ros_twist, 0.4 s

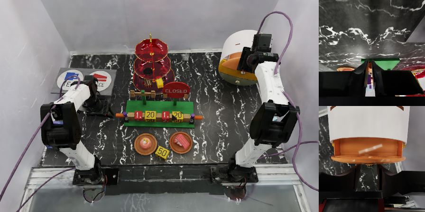R 434 -392 210, 66 -23 -72, -32 -95 1, 44. L 289 265 49, 2 -9 -100, 100 -3 2, 5. Camera -189 3 940, 51 1 -86, -1 -100 -2

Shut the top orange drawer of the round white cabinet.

right_twist: {linear: {x: 0.022, y: -0.008, z: -0.001}, angular: {x: 0.00, y: 0.00, z: 0.00}}
right_gripper: {position: 0.043}
left_twist: {linear: {x: 0.000, y: 0.000, z: 0.000}, angular: {x: 0.00, y: 0.00, z: 0.00}}
left_gripper: {position: 0.004}
